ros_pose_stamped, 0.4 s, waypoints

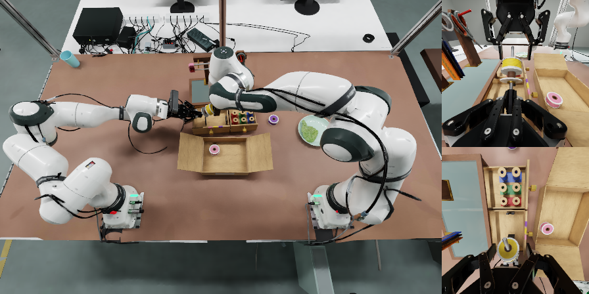R 430 48 189, 0 12 -99, -100 -8 -1, 76. L 432 134 128, 7 -90 -43, -100 -7 0, 17. Camera -110 8 1027, 37 1 -93, 0 -100 -1
right_pose: {position: {x: 0.4302, y: 0.0485, z: 0.1892}, orientation: {x: -0.734, y: 0.677, z: 0.041, w: 0.043}}
right_gripper: {position: 0.0763}
left_pose: {position: {x: 0.4320, y: 0.1341, z: 0.1278}, orientation: {x: 0.618, y: -0.576, z: 0.393, w: 0.365}}
left_gripper: {position: 0.0175}

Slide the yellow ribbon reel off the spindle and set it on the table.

right_pose: {position: {x: 0.4365, y: 0.0625, z: 0.1797}, orientation: {x: -0.730, y: 0.679, z: 0.055, w: 0.051}}
left_pose: {position: {x: 0.4322, y: 0.1336, z: 0.1277}, orientation: {x: 0.618, y: -0.574, z: 0.395, w: 0.364}}
left_gripper: {position: 0.0002}
